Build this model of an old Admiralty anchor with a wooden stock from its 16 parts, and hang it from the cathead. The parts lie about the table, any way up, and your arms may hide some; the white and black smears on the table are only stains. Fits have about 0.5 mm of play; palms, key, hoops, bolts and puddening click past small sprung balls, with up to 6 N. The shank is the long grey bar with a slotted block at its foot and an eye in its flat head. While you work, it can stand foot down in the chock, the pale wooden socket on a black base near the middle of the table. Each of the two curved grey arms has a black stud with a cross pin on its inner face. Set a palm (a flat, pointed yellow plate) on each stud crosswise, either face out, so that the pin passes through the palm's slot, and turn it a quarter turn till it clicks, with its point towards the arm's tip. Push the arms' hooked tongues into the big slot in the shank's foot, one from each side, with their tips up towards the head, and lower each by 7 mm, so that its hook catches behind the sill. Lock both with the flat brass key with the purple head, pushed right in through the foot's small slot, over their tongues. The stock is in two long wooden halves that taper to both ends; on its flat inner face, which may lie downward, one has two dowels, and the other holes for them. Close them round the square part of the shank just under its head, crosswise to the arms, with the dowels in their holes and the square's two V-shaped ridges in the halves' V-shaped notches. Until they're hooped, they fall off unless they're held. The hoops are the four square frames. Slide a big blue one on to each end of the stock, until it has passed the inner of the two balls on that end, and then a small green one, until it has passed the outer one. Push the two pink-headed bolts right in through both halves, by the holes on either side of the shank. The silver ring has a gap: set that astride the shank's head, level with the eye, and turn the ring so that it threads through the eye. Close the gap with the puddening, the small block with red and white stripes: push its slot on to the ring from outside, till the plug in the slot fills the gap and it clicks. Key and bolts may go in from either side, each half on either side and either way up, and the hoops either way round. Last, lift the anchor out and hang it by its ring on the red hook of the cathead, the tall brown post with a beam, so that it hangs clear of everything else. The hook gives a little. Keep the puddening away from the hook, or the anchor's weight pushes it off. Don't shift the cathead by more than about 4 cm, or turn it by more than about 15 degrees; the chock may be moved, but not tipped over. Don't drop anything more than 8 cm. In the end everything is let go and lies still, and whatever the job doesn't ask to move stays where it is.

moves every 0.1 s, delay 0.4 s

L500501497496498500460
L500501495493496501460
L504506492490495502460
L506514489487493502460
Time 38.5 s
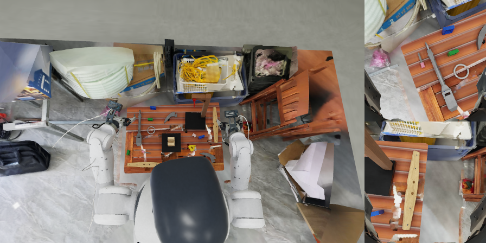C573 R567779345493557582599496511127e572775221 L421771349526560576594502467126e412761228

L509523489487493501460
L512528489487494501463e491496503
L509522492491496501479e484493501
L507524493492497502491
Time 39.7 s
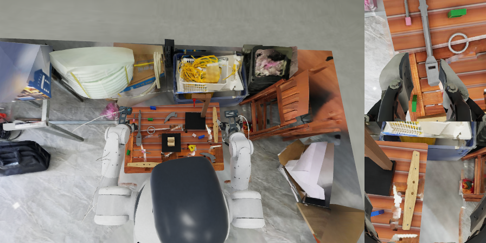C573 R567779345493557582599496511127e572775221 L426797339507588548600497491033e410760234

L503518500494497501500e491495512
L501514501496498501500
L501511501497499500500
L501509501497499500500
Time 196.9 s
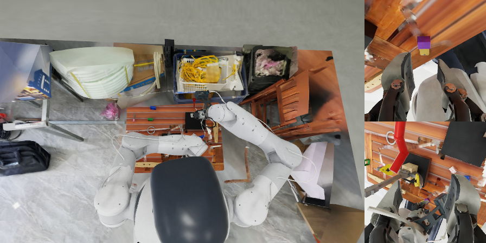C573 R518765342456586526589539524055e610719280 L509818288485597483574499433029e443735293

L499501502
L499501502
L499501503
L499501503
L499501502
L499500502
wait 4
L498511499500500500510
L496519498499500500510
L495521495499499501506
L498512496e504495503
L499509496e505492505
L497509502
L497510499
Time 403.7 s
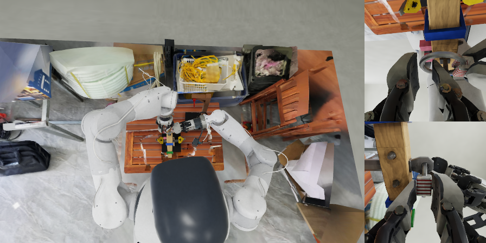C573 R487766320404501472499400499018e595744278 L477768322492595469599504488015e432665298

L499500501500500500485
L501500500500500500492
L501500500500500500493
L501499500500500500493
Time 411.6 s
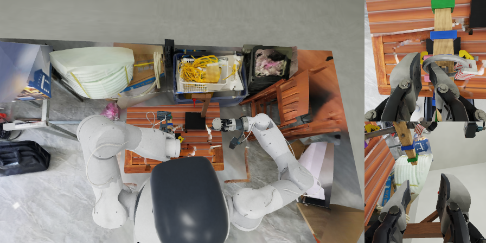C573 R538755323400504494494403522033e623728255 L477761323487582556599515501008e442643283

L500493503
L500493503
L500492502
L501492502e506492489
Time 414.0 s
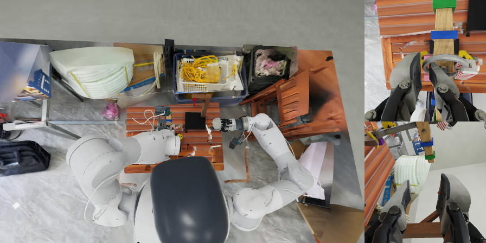C573 R538755323400504494494403522033e623728255 L476746323487581557599515501008e446630264

L501498502
L501498503
L501497503
L501497503
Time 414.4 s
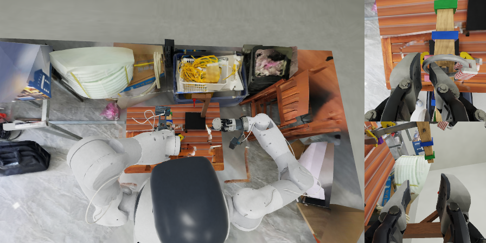C573 R538755323400504494494403522033e623728255 L477746323487581557599515501008e446630263

L501497503
L501497503
L501497503
L501498503
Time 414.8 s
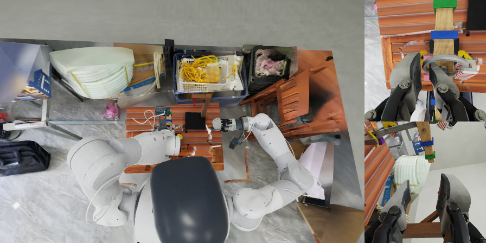C573 R538755323400504494494403522033e623728255 L477746323487582556599515501008e447630263

L500499502
hold
hold
hold
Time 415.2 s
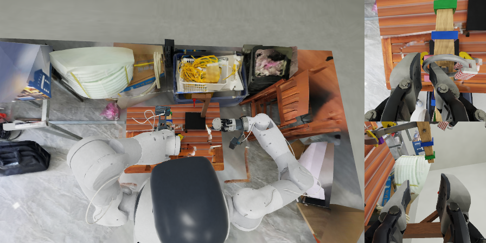C573 R538755323400504494494403522033e623728255 L477745323487581557599515501008e447630263

hold
hold
hold
hold
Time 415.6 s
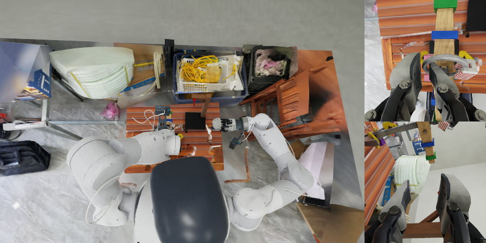C573 R538755323400504494494403522033e623728255 L477745323487581557599515501008e446630263

hold
hold
hold
hold
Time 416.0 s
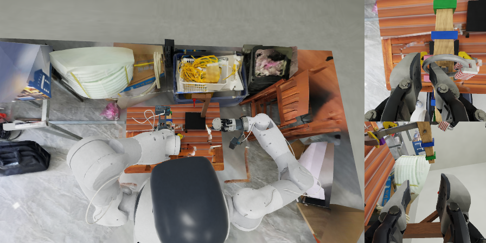C573 R538755323400504494494403522033e623728255 L477745323487581557599515501008e446630263

hold
hold
hold
hold
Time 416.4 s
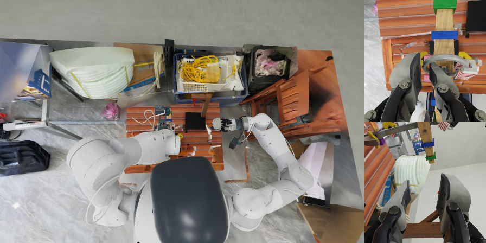C573 R538755323400504494494403522033e623728255 L477745323487581557599515501008e446630263

hold
hold
hold
hold
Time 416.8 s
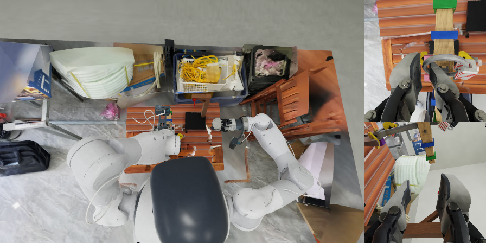C573 R538755323400504494494403522033e623728255 L477745323487581557599515501008e446630263

hold
hold
hold
hold
hold
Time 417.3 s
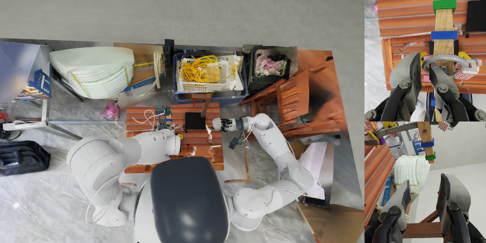C573 R538755323400504494494403522033e623728255 L477745323487581557599515501008e446630263

hold
hold
hold
hold
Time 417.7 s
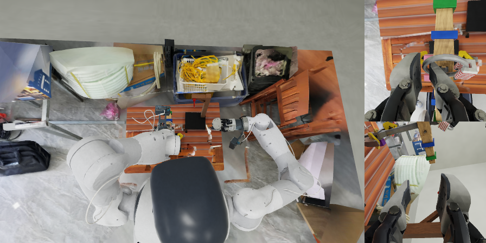C573 R538755323400504494494403522033e623728255 L477745323487581557599515501008e446630263

hold
hold
hold
hold
hold
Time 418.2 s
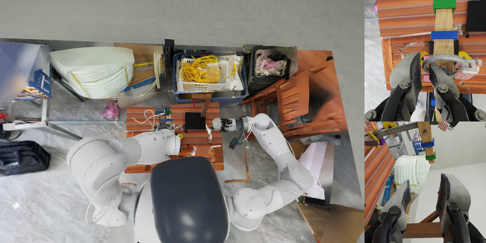C573 R538755323400504494494403522033e623728255 L477745323487581557599515501008e447630263

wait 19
L501500501
L502500501502500500493
L503499503
L504500503
L506499507501501501493
L507499509e511501500
L510499511502500500493
L511498514503500500493
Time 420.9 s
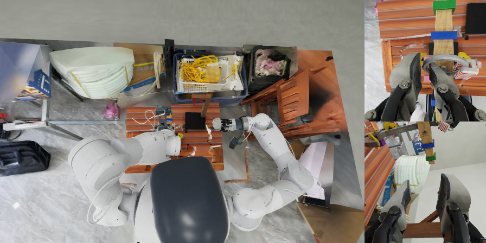C573 R538755323400504494494403522033e623728255 L477745324487580559599515501008e448630263

L515500516504501500493
L518501516504501500493
L522503515505501500493
L524503516507501500493
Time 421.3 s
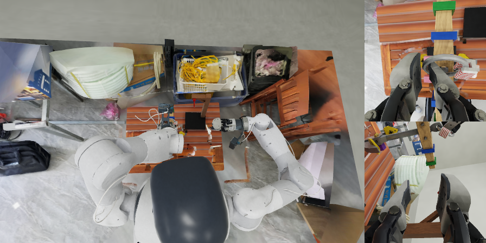C573 R538755323400504494494403522033e623728255 L480745327487579560599516501008e451630263

L526506514508501500493
L528507513508500500493e518518517
L528508511508501500493e515520520
L527510509508501499493
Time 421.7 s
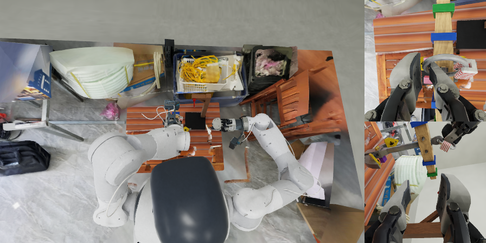C573 R538755323400504494494403522033e623728255 L486745333488575565599516501008e457633266

L524510508509501500493
L521508508509501500493e513522518
L514505506506500500493e499518521
L510507503504500499493
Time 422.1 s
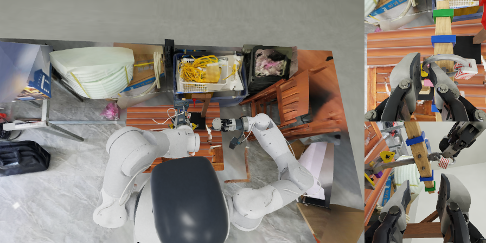C573 R538755323400504494494403522033e623728255 L498748339488565575599515502008e466641273

L510504505505500499493
L509503505505500500493e501516514
L508502506505500500493e495516518
L507504504504500499493
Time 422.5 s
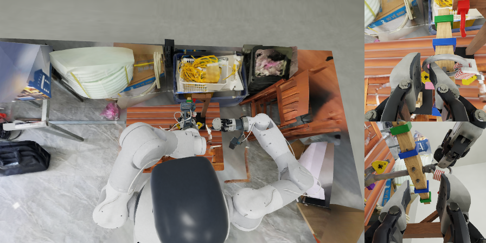C573 R538755323400504494494403522033e623728255 L505751342489557582599515503008e471649278

L506503504504500500493
L505501505504500500493e498513511
L504500505504500500493e493514514
L503502503
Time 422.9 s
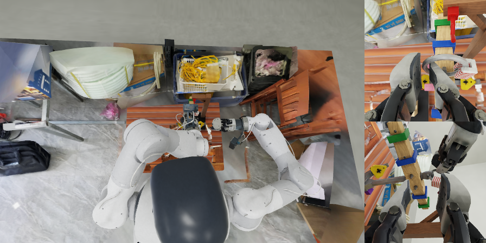C573 R538755323400504494494403522033e623728255 L508752344489551585599515504008e472654282

L503501502502500499493
L502498503
L501499501e496504505
Le495503505
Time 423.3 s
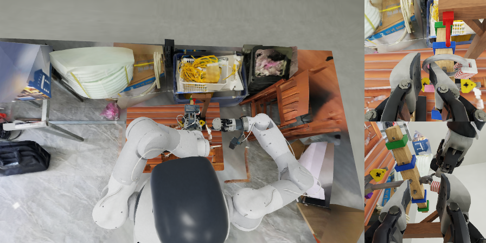C573 R538755323400504494494403522033e623728255 L509753345489546588599515505008e472658286

hold
L502499501
L502498501
L501498501
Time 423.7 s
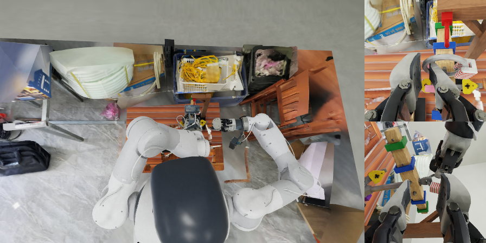C573 R538755323400504494494403522033e623728255 L510753346489545589599514505008e472660287

hold
hold
hold
hold
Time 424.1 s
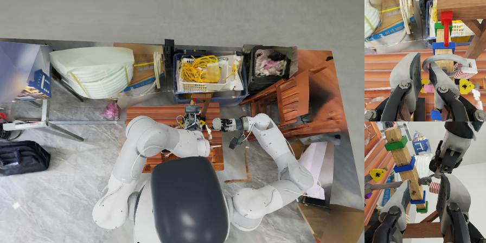C573 R538755323400504494494403522033e623728255 L510753345489545589599514505008e471660288

hold
hold
hold
hold
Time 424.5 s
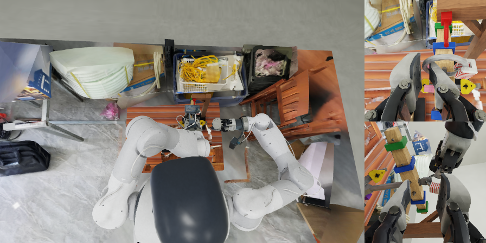C573 R538755323400504494494403522033e623728255 L510753346489545589599514505008e471660288

hold
hold
hold
hold
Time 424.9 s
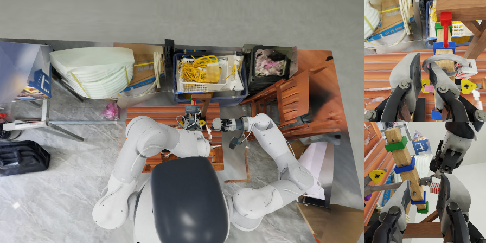C573 R538755323400504494494403522033e623728255 L510753346489545589599514505008e471660288

hold
hold
hold
hold
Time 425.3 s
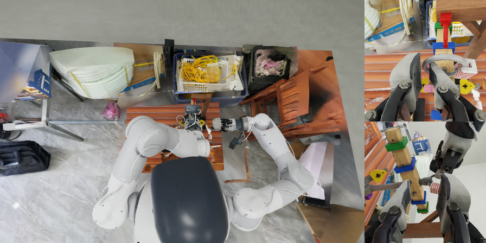C573 R538755323400504494494403522033e623728255 L510753346489545589599514505008e471660288

hold
hold
hold
hold
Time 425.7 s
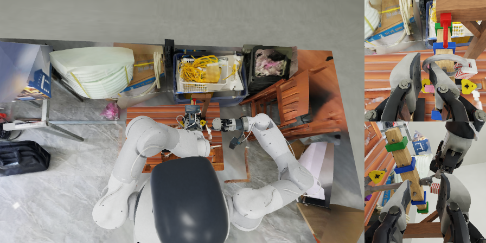C573 R538755323400504494494403522033e623728255 L510753346489545589599514505008e471660288

hold
hold
hold
hold
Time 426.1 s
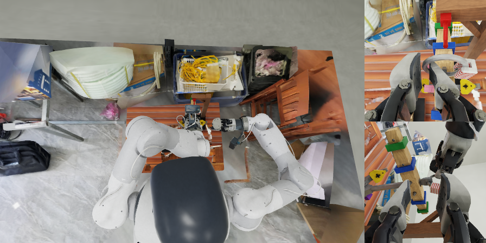C573 R538755323400504494494403522033e623728255 L510753346489545589599514505008e471660288

hold
hold
hold
hold
hold
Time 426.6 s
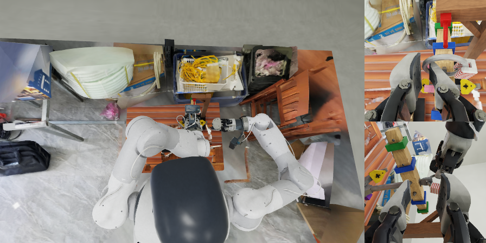C573 R538755323400504494494403522033e623728255 L510753346489545589599514505008e471660288

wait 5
L500501501
L500501502
L500502503
L500504504e494507507
L500505505e493508508
L500505505
L501504504
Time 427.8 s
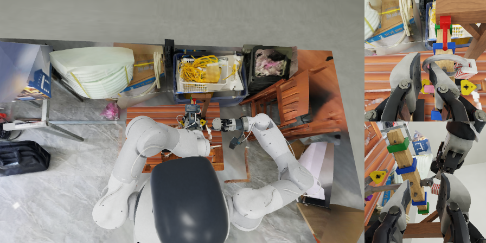C573 R538755323400504494494403522033e623728255 L510752346489544589599514505008e471660288

L500503504
L500503505
L500503506
L500503506
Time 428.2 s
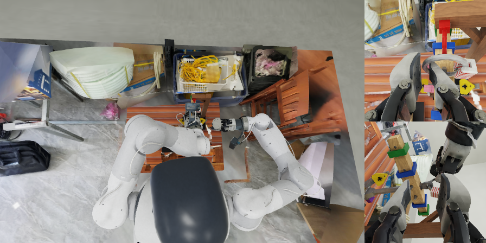C573 R538755323400504494494403522033e623728255 L510753349489544589599514505008e470662290

L500502506
L499502504
L499503504
L500503504
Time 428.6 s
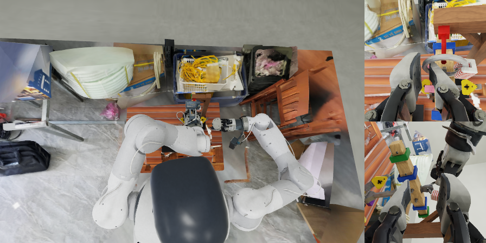C573 R538755323400504494494403522033e623728255 L511753351489544589599514505008e469663291

L500503503
L500502502
L500503500
L500502500
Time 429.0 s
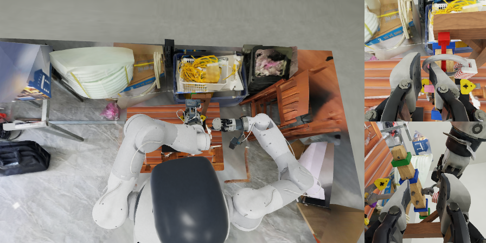C573 R538755323400504494494403522033e623728255 L511753353489544589599514505008e469664291

L500503499
L500502499
L500502499
L500502499
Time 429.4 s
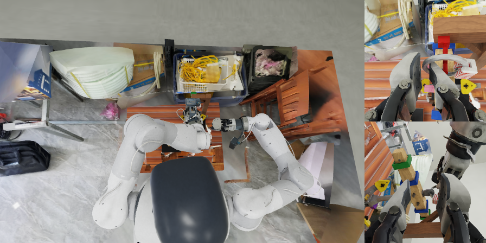C573 R538755323400504494494403522033e623728255 L511753355489544589599514505008e469664291

L500502499
L500502499
L500502499
hold
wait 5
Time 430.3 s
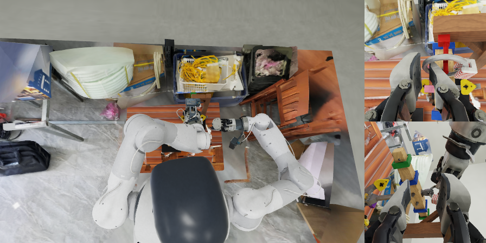C573 R538755323400504494494403522033e623728255 L511754354489545589599514505008e469664291

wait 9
L500502500
L499505500
L499506500
L500505500
L500504501
L500504501
L500504501
L500504501
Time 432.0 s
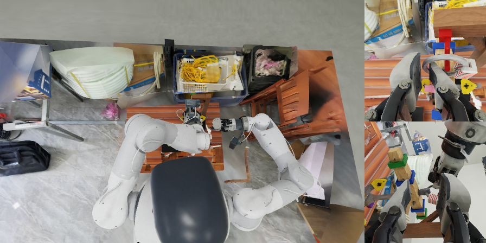C573 R538755323400504494494403522033e623728255 L511756354489545589599514505008e469665292

L500504501
L499506500
L499505499e496506504
L499505498e496504504
